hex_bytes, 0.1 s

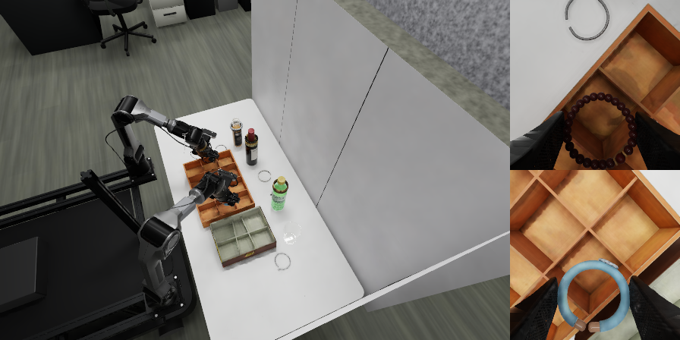R -121 1014 531, 9 97 24, 92 1 -38, 61. L -220 1031 759, 10 97 22, 90 0 -43, 61. Camera 1133, 0 83 55, 100 0 0

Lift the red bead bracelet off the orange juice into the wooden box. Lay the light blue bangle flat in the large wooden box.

7E97ED8208008008007027FD7FD800800800800707
